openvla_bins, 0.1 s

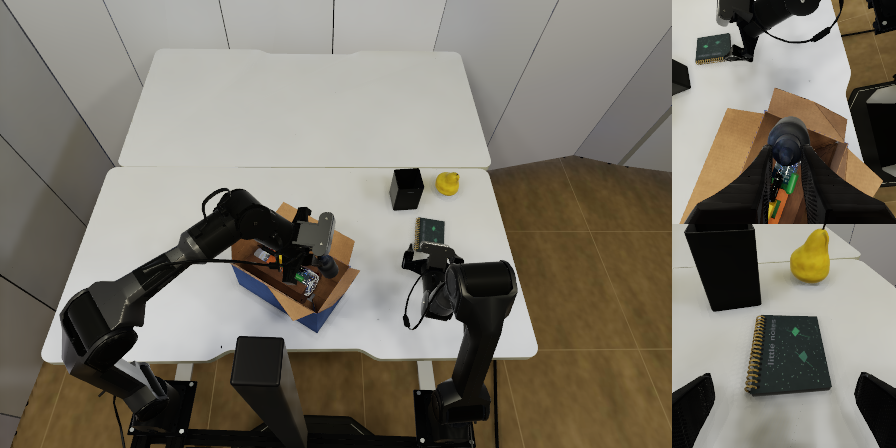R 252 73 1089, 13 -50 86, 99 14 -7, 98. L -36 65 803, 48 37 79, -17 93 -33, 19. Camera 997, 3 -54 -84

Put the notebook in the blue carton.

129 130 129 128 128 128 253 128 128 128 128 128 128 0
